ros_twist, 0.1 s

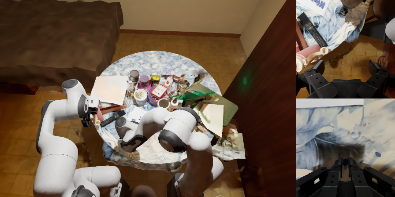R 299 155 32, -1 -1 -100, -50 -86 2, 11. L 324 343 357, -4 0 -100, -100 -1 4, 85. Camera -126 4 1250, 56 -1 -83, -2 -100 0

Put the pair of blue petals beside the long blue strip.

right_twist: {linear: {x: 0.105, y: -0.065, z: 0.017}, angular: {x: 0.00, y: -0.01, z: 0.18}}
right_gripper: {position: 0.000}
left_twist: {linear: {x: 0.000, y: 0.000, z: 0.000}, angular: {x: 0.00, y: 0.00, z: 0.00}}
left_gripper: {position: 0.085}
